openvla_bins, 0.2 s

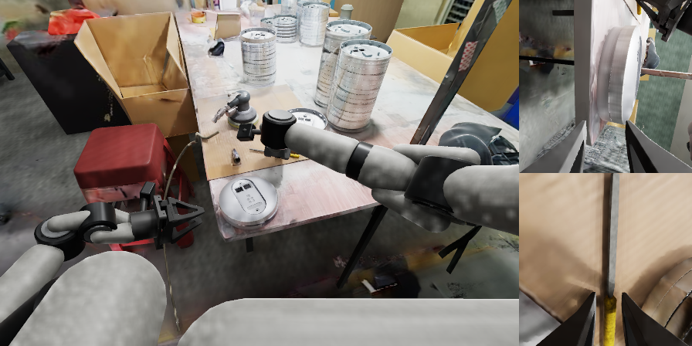R 54 -60 738, 3 32 95, 20 -93 31, 21. L -138 96 572, 85 -7 53, 29 -77 -57, 32. Base. Camera 505, -1 -70 -71

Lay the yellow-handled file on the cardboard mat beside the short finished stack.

127 129 127 127 127 128 62 128 128 128 128 128 128 91 128 128 128
